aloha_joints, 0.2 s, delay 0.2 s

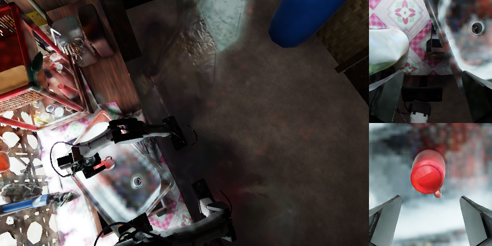R joints -4 124 101 -51 -7 -12, 448 -226 49, 28 11 -95, 17 -98 -6, 87. L joints -14 86 111 -86 -7 -12, 278 156 305, 49 1 -87, 0 -100 -1, 87. Camera 35 6 1054, -11 -22 -97, -90 43 0
[-0.241, 1.495, 1.933, -1.509, -0.123, -0.205, 1.00, -0.073, 2.159, 1.756, -0.893, -0.129, -0.210, 1.00]

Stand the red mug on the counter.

[-0.241, 1.495, 1.933, -1.509, -0.123, -0.205, 1.00, -0.061, 2.159, 1.660, -0.763, -0.130, -0.206, 1.00]
